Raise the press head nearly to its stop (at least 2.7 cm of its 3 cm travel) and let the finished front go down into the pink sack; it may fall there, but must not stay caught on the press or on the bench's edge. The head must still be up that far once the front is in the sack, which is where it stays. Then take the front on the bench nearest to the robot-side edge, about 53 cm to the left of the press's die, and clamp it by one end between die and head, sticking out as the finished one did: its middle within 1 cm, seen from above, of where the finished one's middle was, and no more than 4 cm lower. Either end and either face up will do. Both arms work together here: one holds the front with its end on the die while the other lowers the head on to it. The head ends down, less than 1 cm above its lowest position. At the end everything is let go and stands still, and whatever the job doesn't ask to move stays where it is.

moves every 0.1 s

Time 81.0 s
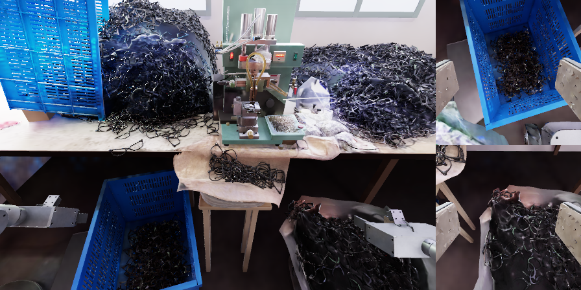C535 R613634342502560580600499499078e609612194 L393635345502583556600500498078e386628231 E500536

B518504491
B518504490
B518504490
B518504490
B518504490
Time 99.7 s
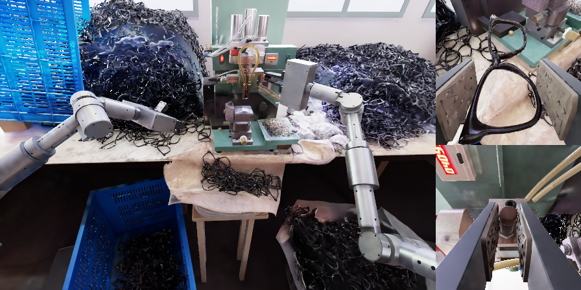C535 R546558447440502580500600498013e586606309 L468588409549555567581501441046e366593316 E500536

L557486494499493503500
L558487493499493503500e564492530
L558489493498492504500e568489526
L558489492498492504500
L558489492498492503500
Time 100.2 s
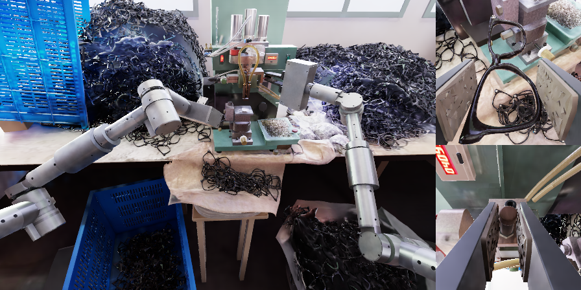C535 R546558447440502580500600498013e586606309 L497583406534561572589504455046e398587330 E500536

L557489492498492503500
L554490495498493503500
L551491500499494503500
L538494511500496502500
L527497520500498501500e532483499
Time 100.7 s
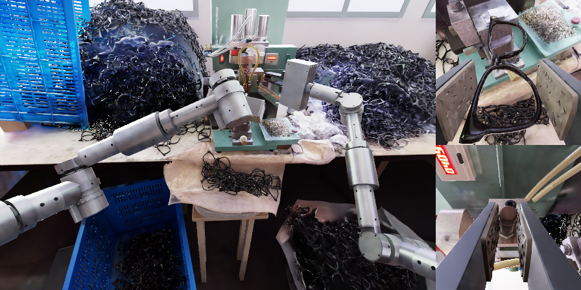C535 R546558447440502580500600498013e586606309 L521581408522564573594507465046e425575333 E500536

L516501522e520489498
L511504519
L505506513
L502507508
L501505503
